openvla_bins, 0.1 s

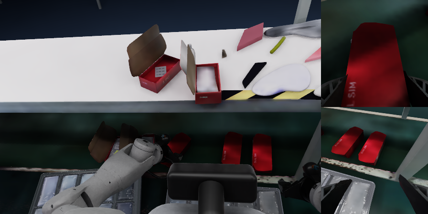R 423 227 871, 0 -1 100, 98 -19 0, 82. L 59 192 1178, 50 10 86, 79 37 -49, 71. Camera 1006, -13 -69 -71

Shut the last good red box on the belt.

128 128 128 128 128 128 255 126 126 129 127 113 115 187
